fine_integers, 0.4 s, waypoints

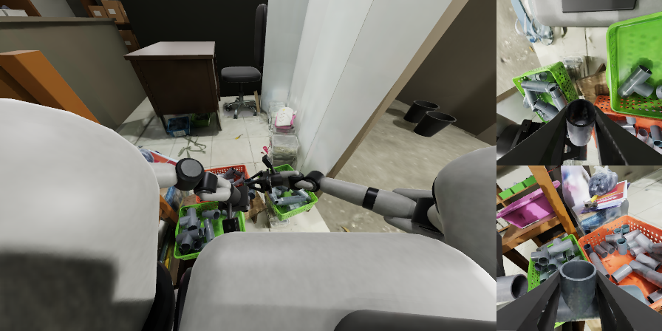R 421 50 218, 2 97 -25, 92 -11 -36, 38. L 303 70 231, 9 -40 -91, 2 92 -40, 29. Base. Camera 64 60 700, 69 -1 -72, 0 -100 1
42081,4993,21802,-15923,-10483,-8403,3803,30251,6961,23089,-41,29805,-6270,2862,0,0,0

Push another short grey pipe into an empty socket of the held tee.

42083,4978,21790,-15946,-10493,-8399,0,29011,5310,22810,216,29788,-6848,0,-4,-1,3
